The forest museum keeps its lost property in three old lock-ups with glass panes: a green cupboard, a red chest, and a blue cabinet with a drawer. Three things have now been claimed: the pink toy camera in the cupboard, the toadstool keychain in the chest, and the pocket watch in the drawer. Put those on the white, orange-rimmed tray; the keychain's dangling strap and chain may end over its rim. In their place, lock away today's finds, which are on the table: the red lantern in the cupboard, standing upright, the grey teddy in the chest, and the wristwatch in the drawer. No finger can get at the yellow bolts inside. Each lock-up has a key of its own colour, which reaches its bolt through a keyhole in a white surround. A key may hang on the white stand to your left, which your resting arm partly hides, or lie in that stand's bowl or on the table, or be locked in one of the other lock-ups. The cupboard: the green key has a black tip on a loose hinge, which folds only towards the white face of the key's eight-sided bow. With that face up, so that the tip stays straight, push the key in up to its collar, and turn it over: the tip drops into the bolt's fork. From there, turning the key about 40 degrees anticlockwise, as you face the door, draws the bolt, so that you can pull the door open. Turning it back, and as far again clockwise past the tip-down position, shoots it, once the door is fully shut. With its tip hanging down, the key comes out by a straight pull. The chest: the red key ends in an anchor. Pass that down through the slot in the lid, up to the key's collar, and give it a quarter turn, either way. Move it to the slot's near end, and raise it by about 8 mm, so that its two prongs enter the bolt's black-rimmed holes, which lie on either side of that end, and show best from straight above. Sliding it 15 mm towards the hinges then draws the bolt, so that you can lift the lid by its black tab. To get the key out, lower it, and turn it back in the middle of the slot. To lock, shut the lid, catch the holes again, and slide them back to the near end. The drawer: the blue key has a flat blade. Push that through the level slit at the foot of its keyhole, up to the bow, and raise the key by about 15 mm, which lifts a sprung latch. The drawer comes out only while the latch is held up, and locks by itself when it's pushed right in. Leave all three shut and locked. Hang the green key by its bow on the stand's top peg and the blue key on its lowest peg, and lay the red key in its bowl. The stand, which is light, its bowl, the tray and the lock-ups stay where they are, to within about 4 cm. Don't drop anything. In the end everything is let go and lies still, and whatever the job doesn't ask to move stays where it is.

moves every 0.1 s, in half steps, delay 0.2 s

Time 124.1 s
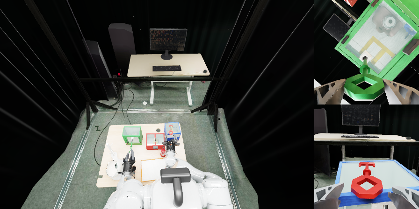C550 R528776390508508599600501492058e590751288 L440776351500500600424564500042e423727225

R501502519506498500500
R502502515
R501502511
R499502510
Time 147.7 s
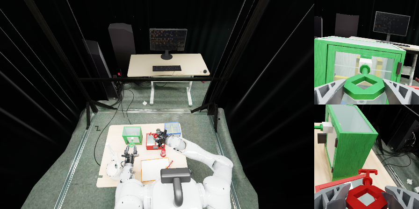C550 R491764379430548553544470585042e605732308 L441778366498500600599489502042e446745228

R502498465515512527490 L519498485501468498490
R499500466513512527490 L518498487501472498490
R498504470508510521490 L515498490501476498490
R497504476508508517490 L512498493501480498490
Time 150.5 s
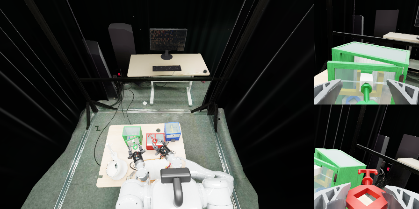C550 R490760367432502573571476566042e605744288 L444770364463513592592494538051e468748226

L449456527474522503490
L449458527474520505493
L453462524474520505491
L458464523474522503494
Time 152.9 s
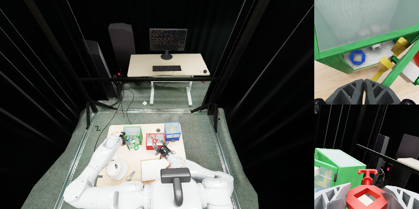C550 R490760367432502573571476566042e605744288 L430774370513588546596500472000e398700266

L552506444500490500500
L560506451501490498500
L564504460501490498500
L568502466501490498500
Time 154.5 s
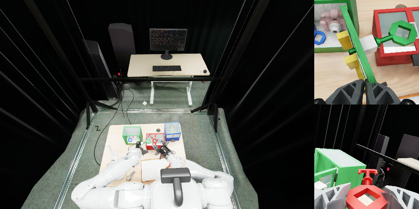C550 R490760367432502573571476566042e605744288 L462775353502585552600500495000e402714266

L513500504
L513500504501498498500
L512500503
L512500503500498500500
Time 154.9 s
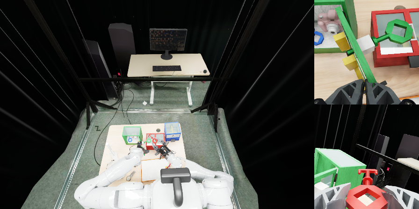C550 R490760367432502573571476566042e605744288 L464774354501585553600500497000e404717268

L508502502
L504502501
hold
hold
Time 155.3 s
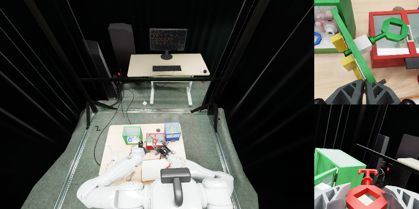C550 R490760367432502573571476566042e605744288 L466774354501585553600500498000e405719268

L484476506502492494514
L470450510505484489506
L482432532509476482500
L507432548511472478500
L516438553511472476506
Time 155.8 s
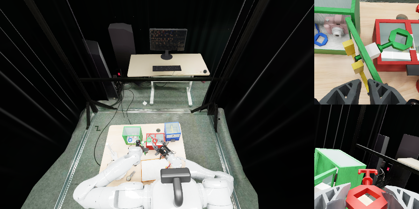C550 R490760367432502573571476566042e605744288 L463768356502584554600494506005e403716268

L520446547510472474507
L523458536506472473507
L531466528505476470500e513514529
L537480517501478469500e507506519
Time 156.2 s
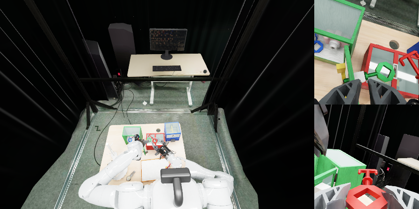C550 R490760367432502573571476566042e605744288 L466757364505580560594476525009e407721273

L537490509501478469500
L538496505500480471505
L533498501499484475505
L527496500500488479500e501498504
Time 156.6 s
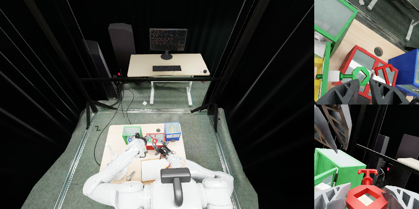C550 R490760367432502573571476566042e605744288 L473753368512578562580455540012e409724276

L516496501499494489500e492484506
L512498501500496494500
L512498501501492490500
L513500499499492489500
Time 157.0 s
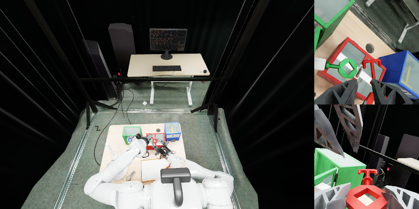C550 R490760367432502573571476566042e605744288 L478753368517576563570446547016e410725277

L513498499499494489500e495492503
L512498501501496490500e493488504
L510498503502496494500
L511500499500494492500
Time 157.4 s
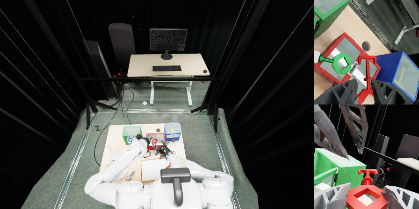C550 R490760367432502573571476566042e605744288 L481753368520575563564441550016e410726278

L509498498500496494500
L504500499
Le494490505
Le494490505
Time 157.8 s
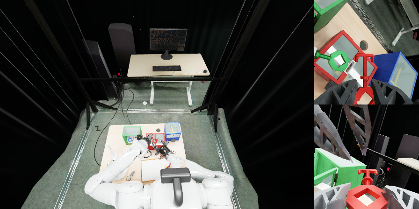C550 R490760367432502573571476566042e605744288 L482753368521574564560439552016e410726278

hold
hold
hold
L503512511
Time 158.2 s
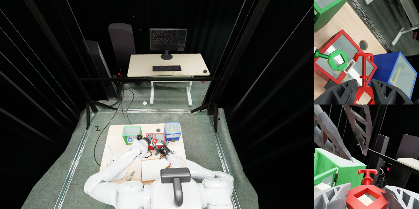C550 R490760367432502573571476566042e605744288 L482753368521574564560439552016e410725278

L505524520501502502500
L505526518
L506522516
L506518514
L503514511
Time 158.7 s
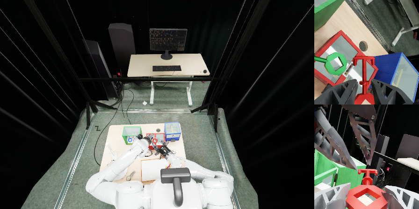C550 R490760367432502573571476566042e605744288 L483756371520574564561439551016e411726279

L502508507
L502506507
L502508507e498494508
L502510507e498494508
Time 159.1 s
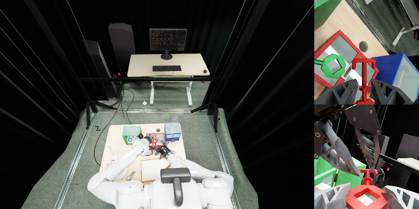C550 R490760367432502573571476566042e605744288 L484759373520574564561439551016e413728280

L500510508
L502508509
L502506507
L501502502500500500484
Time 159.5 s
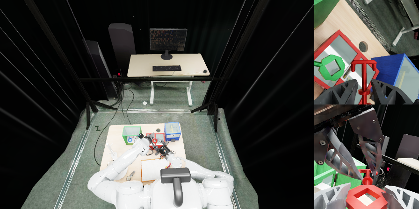C550 R490760367432502573571476566042e605744288 L484760374520574564561439551016e413727281

L500500500500500500484
hold
hold
hold
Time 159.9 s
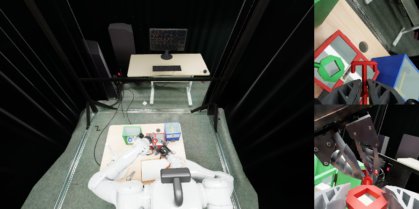C550 R490760367432502574571476566042e605744288 L484761375520574564561439551005e413728282

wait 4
R500500500500500500514
R500500500500500500514
R500500500500500500511
hold
hold
hold
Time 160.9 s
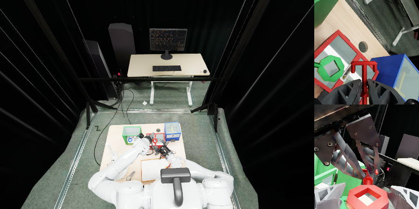C550 R490760367432502574571476566054e605744288 L485761375520574564561439551005e413728282

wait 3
R512500489
R523500478
R544502477 L475496486498506501496
R557502481 L448492472496514505496
R568502487 L427488473498514508495
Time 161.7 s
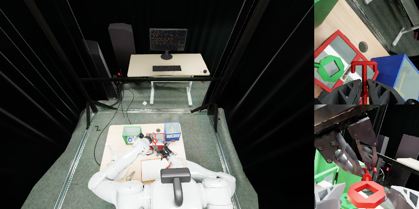C550 R493760364432502573571476566054e609742286 L484761374522574563561439550006e412726281

R550500492 L452492480498510506495
R520502495 L451492482498510506495
L446490472496514505495
L427488471497512510495
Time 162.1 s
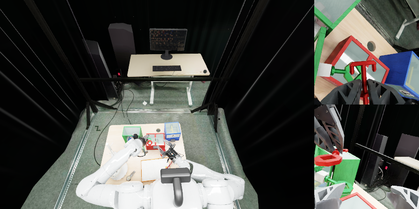C550 R504760362432502573571475566055e617736283 L473759368526577559569442544006e403712271

L452494480498510506495
L452500478496510505495
L440502470496512505495
L424500468495512509495
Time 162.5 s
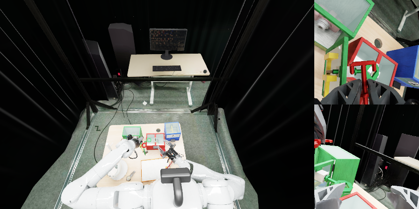C550 R504760362432502573571475566055e617736283 L463757363529578555575445538006e398693264

L448506477496508507495
L450512479496506507495
L442514469494510505495
L426514466496510507495e522418490
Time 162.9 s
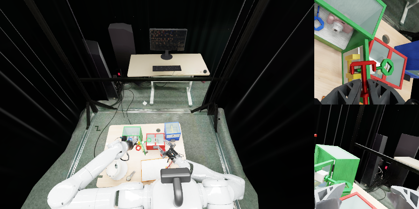C550 R504760362432502574571475566055e617736282 L453757358530580551579449533006e398674260

L450512479498506506495e516450496
L453518476496506505495
L446524470497508503495
L431528465496508507495
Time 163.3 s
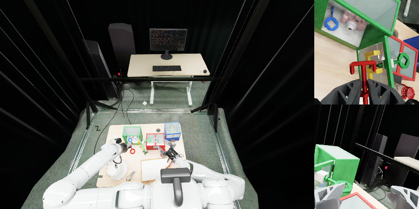C550 R504760362432502574571475566055e617736282 L443759352532582547583452528006e401662258

L453518476496504505495
L454520478497504503495
L446526472497508503495
L433534466496506505495
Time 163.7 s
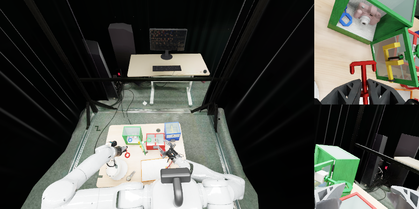C550 R504760362432502574571475566055e617736282 L433763346533584544586455522006e403658257

L453524476
L453524474497504503495
L444526469497508503495
L433534464496508505495
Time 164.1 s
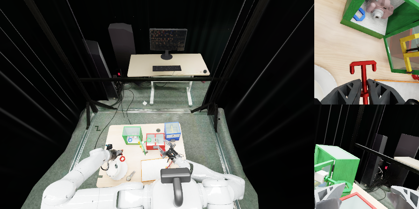C550 R504760362432502574571476566055e617736282 L424769341534585541588457518006e403657257

L453524476497504503495
L457524475497504503495
L449528468497508503495
L438534463497508503495
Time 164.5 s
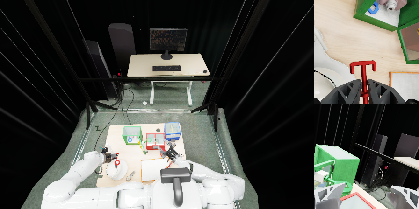C550 R504760362432502574571476566055e617736282 L414774335534587537590459513006e402658258

L453524476
L457528477497504503495
L452538472498508506495
L452538472498506506495
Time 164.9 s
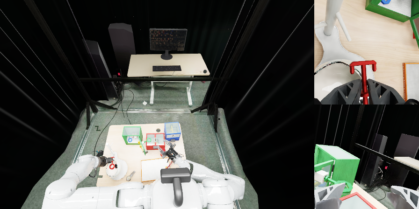C550 R504760362432502574571476566055e617736282 L405779330534588534592461509006e401661259

L478550481
L498566491
L506548493
L505542497
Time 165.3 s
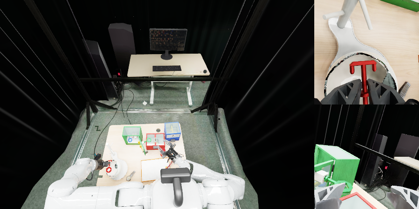C550 R504760362432502574571476566055e617736282 L399788326533589532593463506006e399667260

L506554502
L510540501
L506532502
L503534503
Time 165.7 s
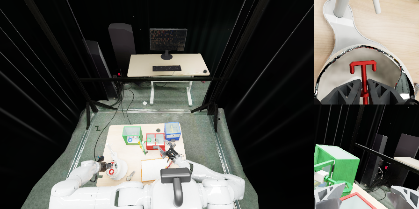C550 R504760362432502574571476566055e617736282 L402799325534589531593463506006e397676261

L506534500
L503526503
L501522502
L502520501
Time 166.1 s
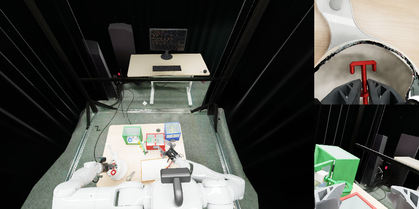C550 R504760362432502574571476566055e617736282 L404804325533589532593463506006e397681261

L500516500
L499514502
L498508501
L498508501
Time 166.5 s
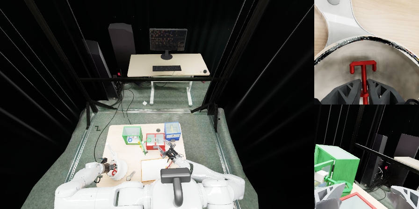C550 R504760362432502574571476566055e617736282 L405808325533589532593463506006e397684261

L498510499
L498510499
L498510499
L498508501
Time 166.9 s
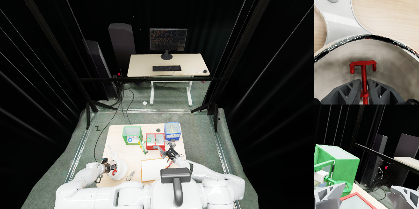C550 R504760362432502574571476566055e617736282 L405810325534589532593463506006e397686261

L498506499500500500514
L496504499498500499508
L496502499498500499505
L497500503
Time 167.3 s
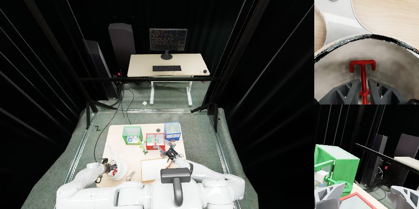C550 R504760362432502574571476566055e617736282 L405811325534589532593463506011e397687261

hold
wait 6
L491476495
L484452491
L476426491
